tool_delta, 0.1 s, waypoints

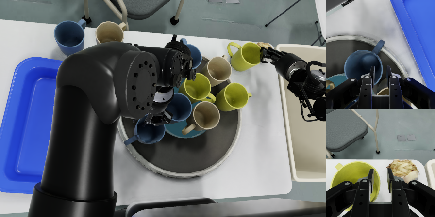R 566 753 402, -5 70 71, 100 2 5, 25. L 113 713 126, -8 96 -25, -90 4 44, 25. Camera 874, 24 95 22, 97 -24 0

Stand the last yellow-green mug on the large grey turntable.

R483498516500499499497 L500500500500500500501
